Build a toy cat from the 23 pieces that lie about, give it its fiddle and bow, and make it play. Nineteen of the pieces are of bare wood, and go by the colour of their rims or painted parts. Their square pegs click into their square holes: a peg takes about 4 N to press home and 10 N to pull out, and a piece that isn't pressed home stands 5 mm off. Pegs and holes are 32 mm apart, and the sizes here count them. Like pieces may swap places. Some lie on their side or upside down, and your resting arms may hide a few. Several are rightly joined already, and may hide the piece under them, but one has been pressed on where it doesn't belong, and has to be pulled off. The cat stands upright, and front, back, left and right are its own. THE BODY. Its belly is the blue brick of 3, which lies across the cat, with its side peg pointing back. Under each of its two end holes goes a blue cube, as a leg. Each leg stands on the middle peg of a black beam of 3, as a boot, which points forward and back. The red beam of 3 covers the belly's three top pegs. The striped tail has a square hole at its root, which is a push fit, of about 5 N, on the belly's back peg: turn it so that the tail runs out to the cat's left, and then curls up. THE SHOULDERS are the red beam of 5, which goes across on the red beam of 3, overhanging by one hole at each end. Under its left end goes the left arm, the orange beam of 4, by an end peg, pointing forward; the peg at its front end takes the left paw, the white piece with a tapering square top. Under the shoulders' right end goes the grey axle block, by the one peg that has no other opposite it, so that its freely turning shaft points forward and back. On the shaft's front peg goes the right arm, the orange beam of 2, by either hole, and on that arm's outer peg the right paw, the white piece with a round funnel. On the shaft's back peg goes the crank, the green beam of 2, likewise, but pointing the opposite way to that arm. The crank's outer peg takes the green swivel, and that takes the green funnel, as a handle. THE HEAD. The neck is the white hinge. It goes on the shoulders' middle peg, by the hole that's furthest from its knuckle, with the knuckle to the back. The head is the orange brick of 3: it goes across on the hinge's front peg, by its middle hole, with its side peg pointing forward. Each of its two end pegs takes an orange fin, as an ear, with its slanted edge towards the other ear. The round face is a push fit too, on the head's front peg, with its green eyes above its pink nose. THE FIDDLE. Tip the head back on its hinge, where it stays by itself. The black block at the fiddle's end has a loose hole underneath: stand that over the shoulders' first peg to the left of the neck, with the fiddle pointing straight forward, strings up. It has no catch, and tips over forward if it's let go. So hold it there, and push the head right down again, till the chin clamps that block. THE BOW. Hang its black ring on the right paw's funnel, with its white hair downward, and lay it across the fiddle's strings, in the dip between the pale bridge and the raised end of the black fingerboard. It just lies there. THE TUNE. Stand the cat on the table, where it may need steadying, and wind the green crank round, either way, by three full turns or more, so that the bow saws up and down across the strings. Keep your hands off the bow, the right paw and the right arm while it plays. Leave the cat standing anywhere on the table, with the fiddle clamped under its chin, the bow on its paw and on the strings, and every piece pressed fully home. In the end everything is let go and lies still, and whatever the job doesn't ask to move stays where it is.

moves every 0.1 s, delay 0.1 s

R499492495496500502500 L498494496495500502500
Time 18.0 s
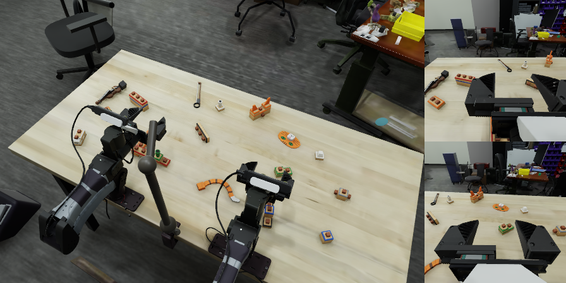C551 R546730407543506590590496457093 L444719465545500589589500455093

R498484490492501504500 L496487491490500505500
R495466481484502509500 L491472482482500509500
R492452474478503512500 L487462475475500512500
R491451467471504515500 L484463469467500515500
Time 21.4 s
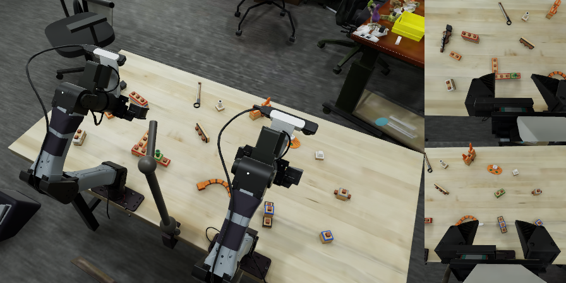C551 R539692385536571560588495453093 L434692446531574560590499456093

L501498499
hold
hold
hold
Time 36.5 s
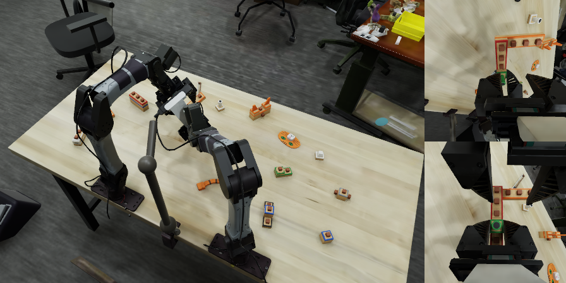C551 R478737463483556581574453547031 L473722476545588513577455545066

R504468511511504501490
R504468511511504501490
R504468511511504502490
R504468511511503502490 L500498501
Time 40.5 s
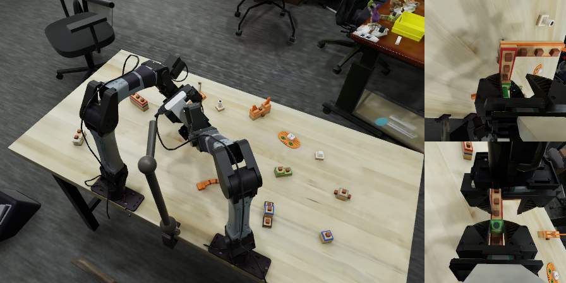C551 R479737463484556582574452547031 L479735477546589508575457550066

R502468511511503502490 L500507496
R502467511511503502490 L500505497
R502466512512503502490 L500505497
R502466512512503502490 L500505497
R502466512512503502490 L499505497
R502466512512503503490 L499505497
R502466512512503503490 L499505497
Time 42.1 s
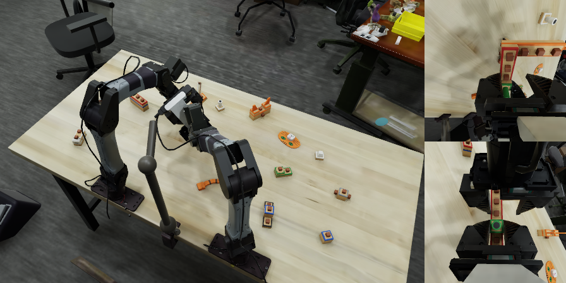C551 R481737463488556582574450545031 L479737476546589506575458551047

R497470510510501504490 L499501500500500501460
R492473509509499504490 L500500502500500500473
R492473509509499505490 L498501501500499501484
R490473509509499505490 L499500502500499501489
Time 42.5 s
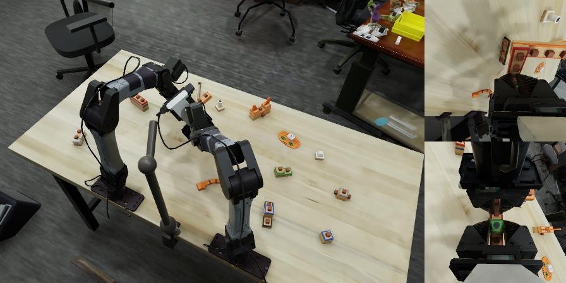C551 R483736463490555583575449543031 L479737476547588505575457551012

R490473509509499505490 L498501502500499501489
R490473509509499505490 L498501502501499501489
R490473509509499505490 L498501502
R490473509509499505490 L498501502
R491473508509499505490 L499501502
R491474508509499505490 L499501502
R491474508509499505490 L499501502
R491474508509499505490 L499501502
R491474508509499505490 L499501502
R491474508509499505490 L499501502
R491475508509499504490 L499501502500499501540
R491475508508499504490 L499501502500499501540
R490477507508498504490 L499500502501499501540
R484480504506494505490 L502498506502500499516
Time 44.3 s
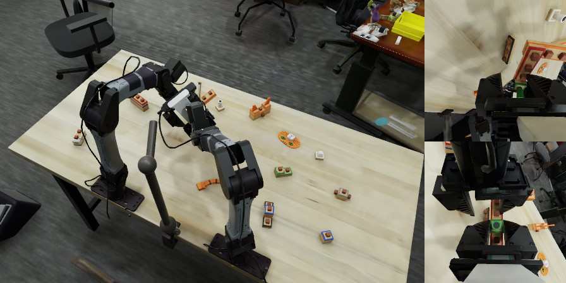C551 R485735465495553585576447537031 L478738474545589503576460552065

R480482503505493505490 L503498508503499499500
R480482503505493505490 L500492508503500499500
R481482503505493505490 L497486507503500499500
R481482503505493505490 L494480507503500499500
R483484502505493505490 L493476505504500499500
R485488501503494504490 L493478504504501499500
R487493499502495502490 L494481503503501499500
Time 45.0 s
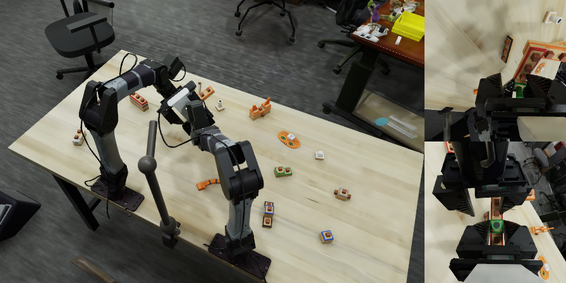C551 R484731466492549587577448537031 L476734475545589504575460553065

R489499499500495501490 L496487502
R491502498499496501490 L498491502
R493503498499496500490 L500492502503501499500
R493504498499497500490 L501492502503502499500
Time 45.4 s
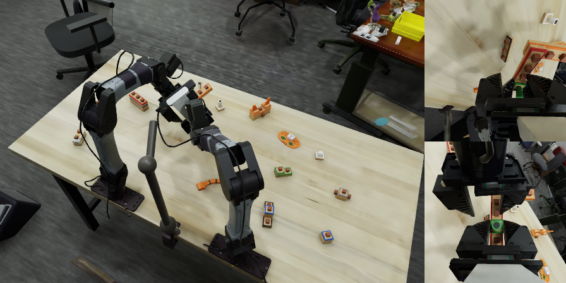C551 R482730466490547588577448537031 L474732475545589504574460554065

R493504498499497500490 L501492502503502499500
R493504498499497500490 L501492502503502499500
R494504498499497500490 L501492502503502499500
R494504498499497500490 L501492502503502499500
R494504498499497500490 L505491504505504499500
R494504498499497500490 L510490506506506499500
R494504498499497500490 L514490508508508499500
R494505498498497500490 L519491509509509498500
R495507497497497500490 L521498509508509498500
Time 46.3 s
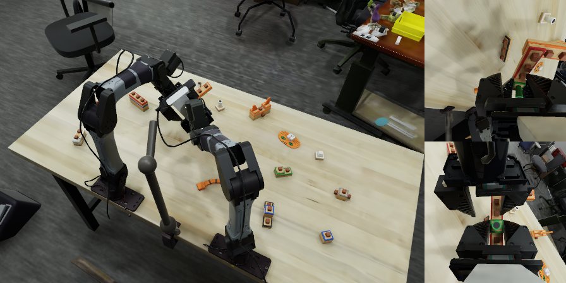C551 R482729467490546588578448536031 L475730475545589505576459551065

R496507497497498499490 L521503510507508498500
R501510497496499498490 L518505510506506498500
R520531497491505494490 L513502507505504498500
R525543497488507492490 L512501503504503498500
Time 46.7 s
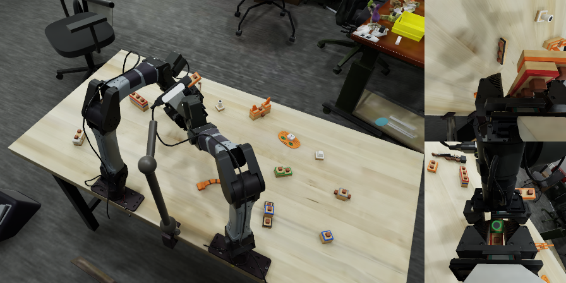C551 R474719467478537590578450539031 L480733478545589507578457545065

R525545497487507492490 L511504500502503498500
R525545497487507492490 L509503499501503499500
R525545497487507492490 L508502497501503499500
R526545497488507492490 L506501495500503499500
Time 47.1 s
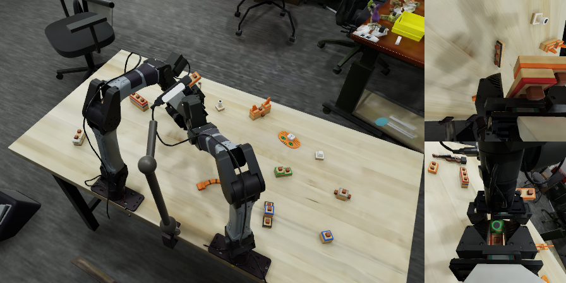C551 R474719467478537590578451539031 L481733480546588509578455544065

R526545497488507492490 L506500494500503500500
R524544497488507492490 L505500494500503500500
R524544497488507492490 L504500493499503500500
R524544497488507492490 L504500493499503500500
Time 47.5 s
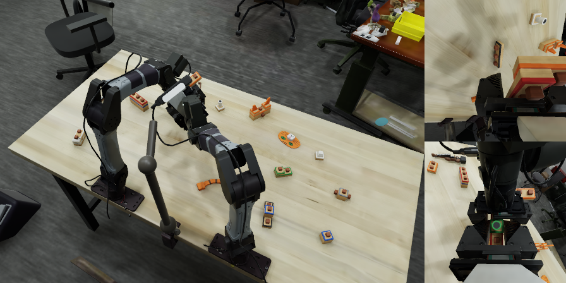C551 R475720467479538590578451539031 L482734480546588510578454544065

R523544497488507492490 L504500493499503500500
R523544497488507492490 L504500493499503500500
R523543497488507492490 L504500493499503500500
R524544497488507492490 L504500493499503500500
R523544497488507492490 L503500493499503500500
R523543497488507492490 L503499494
R523543497488507492490 L503499494
R523543497488507492490 L503499494
R523543497488506492490 L502499494
R522542497488506492490 L499493493
R520541496489506492490 L496487493
R519541496489506493490 L493480493
R520541497489506493490 L490474493
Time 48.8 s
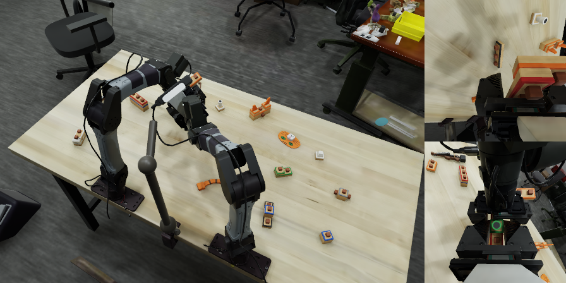C551 R475720467479538590578450539031 L482734480546588509578455544065

R521541497489506493490 L490473494
R520542496488506492490 L491473495
R520544495487506492490 L494476497501501497500
R520545495487506492490 L495478499502501497500
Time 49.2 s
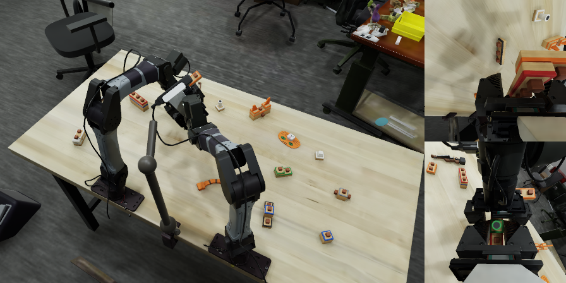C551 R474719467479536591578450538031 L480731478544589506580458543065

R521545495487506492490 L496480500503500497500
R522546495487506491490 L497480500503501497500
R522546495487506491490 L497480500503501497500
R522546495487506491490 L497480500503501497500
R522546495487506491490 L497480500503501497500
R521546495487506491490 L497480500503501497500
R521547494487506491490 L497480500503500497500
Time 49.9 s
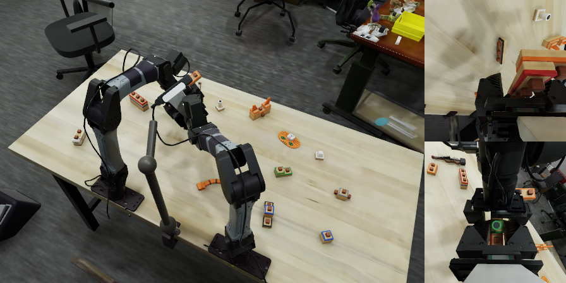C551 R474718468478535591578450538031 L479731478544590506580458543065

R522548494486507491490 L498482500503500497500
R523550494485507491490 L499485500503500497500
R524552493484507491490 L500486499502500497500
R524552493484507491490 L500487499502500497500
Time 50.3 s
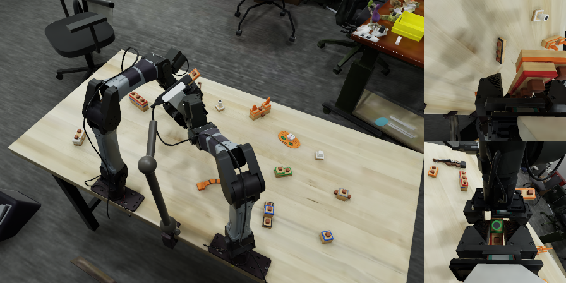C551 R474717468477534591578450538031 L479730478544590506580458543065

R523552493484507491490 L500486499502500497500
R523552493484507491490 L500487499502500497500
R523552493484507491490 L500487499502500497500
R523552493484507491490 L500487499502500497500
R523552493484507491490 L500487499502500497500
R522551493485507491490 L500487499502501497500
R521550493485507491490 L500487499502500497500
R519547492485506492490 L501489500502500497500
R515540491487504493490 L501494502
R512533490489502495490 L501498504
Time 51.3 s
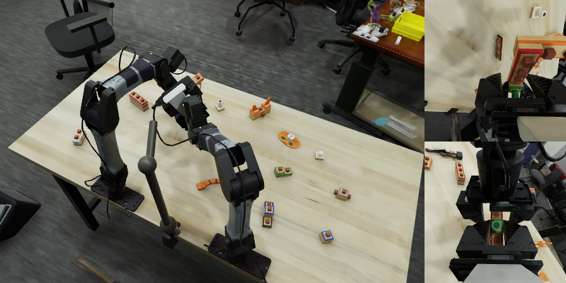C551 R476722468482538591578449537031 L478726476546589506579456542066

R510530490490502495490 L501500506
R509529490490502496490 L501500507
R510529490490502496490 L501500507
R510529491490502496490 L498496509504498500500
R509529491490502496490 L495493510507496501500
R509529491490502496490 L492489512509494502500
R509529491490502496490 L489487514510493503500
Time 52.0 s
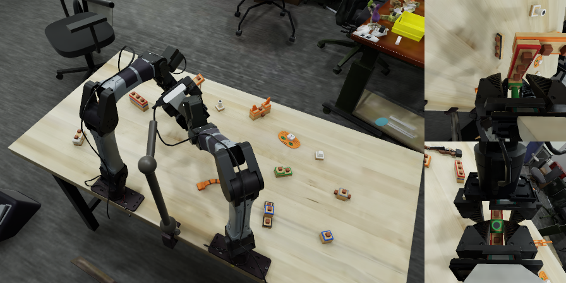C551 R477722468483539590578449537031 L478724476547588508579455541066

R508529490490501496490 L490493517511492504500
R507529490490501496490 L491500520511490505500
R506527490491501496490 L495507520509491504500
R506525491492501497490 L499513519507492503500
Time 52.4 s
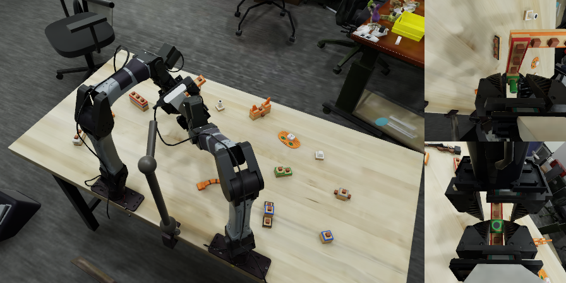C551 R478724468484541590578449537031 L476721476545588515578453540066

R505524491492501497490 L501516519505493502500
R505523491492500497490 L502515519505494502500
R505523491492500497490 L502512519505494501500
R505523491493500497490 L501510518505494501500
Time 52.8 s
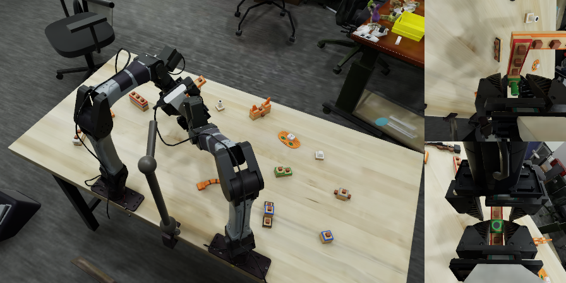C551 R478724468484541590578449537031 L477723476545588516578453541066

R504522491493500497490 L500509517504494502500
R504522491493500497490 L499509517504495502500
R503520492493500497490 L499508516504495502500
R503520492493500497490 L499508517504495502500
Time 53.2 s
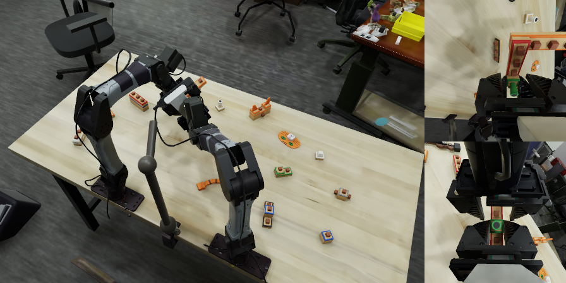C551 R478725468484542590577449537031 L477723476545588516578453541066

R503520492493500497490 L499508517504495502500
R503520492493500497490 L499508517504495502500
R504520492493500497490 L499508517504495502500
R503518493494500498490 L499508517504495502500
R502514494495500498490 L499508514503495501500
R502511496497500499490 L499508510502496501500
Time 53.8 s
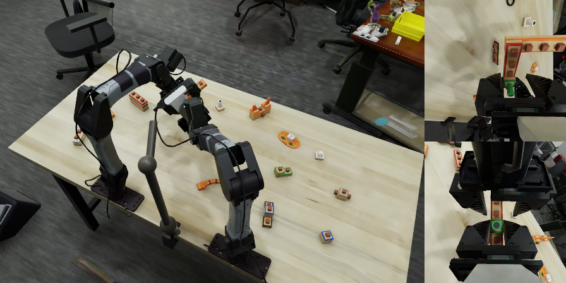C551 R479727467485545588577449539031 L477723479544588521577452541066

R502509496 L500507506
R501508496 L500505505
R501507497 L500505504
R501506498 L500505503
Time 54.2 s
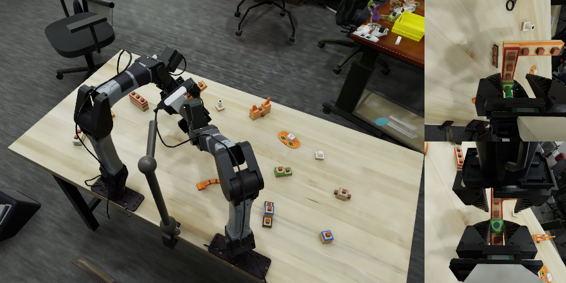C551 R479728466485546588577449539031 L477724480543587522577452542066

R501505498 L500505502
R501505498 L500505502
R501505498 L500505502
R501505498 L500505502
R501506498 L500505502
R501505498 L500505502
R501505498 L500505501
R501504498 L500504501
